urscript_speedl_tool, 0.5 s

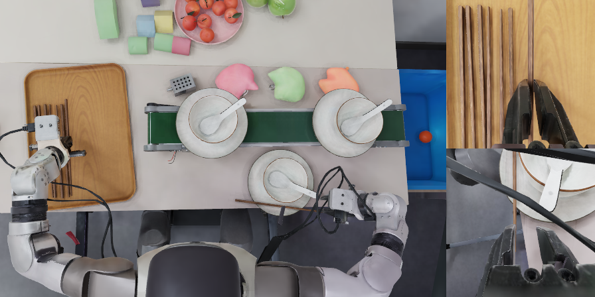R 326 857 -42, -55 84 -5, 15 15 98, 21. L -323 887 125, -4 87 48, 99 -2 11, 5. Camera 934, 8 99 12, 100 -8 0

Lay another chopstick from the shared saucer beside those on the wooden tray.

speedl(in_tool([-0.003, -0.002, 0.009, 0.01, 0.01, -0.02]), a=5) # right
rq_move(188) # right
speedl(in_tool([-0.004, -0.003, 0.005, 0.01, -0.01, 0.00]), a=5) # left
rq_move(255) # left
